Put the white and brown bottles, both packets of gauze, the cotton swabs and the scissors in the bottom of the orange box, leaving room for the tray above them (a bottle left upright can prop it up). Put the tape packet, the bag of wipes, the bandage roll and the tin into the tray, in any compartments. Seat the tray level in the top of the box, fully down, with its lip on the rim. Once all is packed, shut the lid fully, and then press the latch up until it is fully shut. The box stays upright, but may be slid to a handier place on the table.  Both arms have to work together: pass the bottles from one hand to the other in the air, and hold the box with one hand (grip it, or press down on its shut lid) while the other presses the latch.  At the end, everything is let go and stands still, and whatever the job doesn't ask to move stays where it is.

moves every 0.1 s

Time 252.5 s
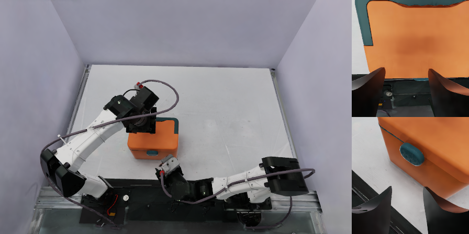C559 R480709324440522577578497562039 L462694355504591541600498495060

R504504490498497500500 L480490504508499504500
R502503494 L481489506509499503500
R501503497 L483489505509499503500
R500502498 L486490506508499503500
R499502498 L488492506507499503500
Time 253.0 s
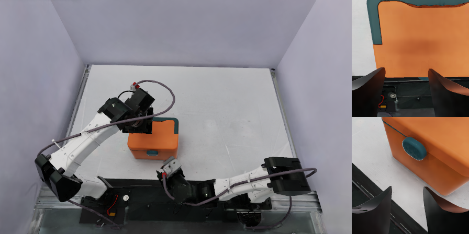C559 R481710322439523576577499563039 L459692355503590544600499495060

L490494506506499503500
L490494506505499502500
L490493505505499502500
L492493504504499502500
L494496503503499501500
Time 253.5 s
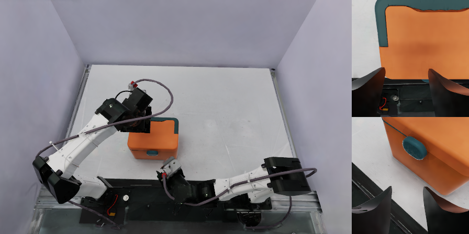C559 R481710322439523575577499563039 L457691356502588548600501495060

L497499502
hold
hold
hold
hold
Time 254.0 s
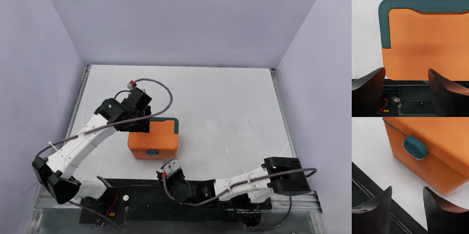C559 R481710322438523575577499564039 L457691357501587549600501496060

hold
hold
hold
hold
hold
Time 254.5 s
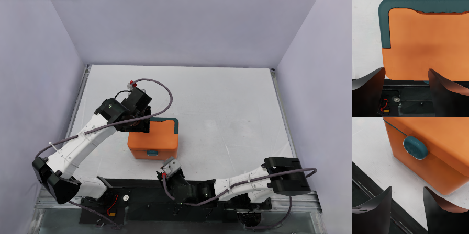C559 R481710322438523575577499564039 L457691357501587549600502496060

hold
hold
hold
hold
hold
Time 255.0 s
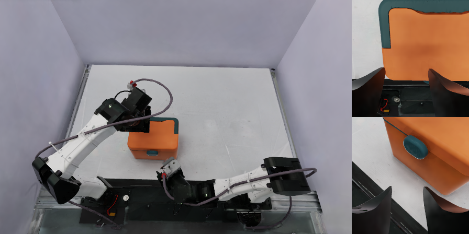C559 R481710322438524575577498564039 L457691357501587549600502496060

done
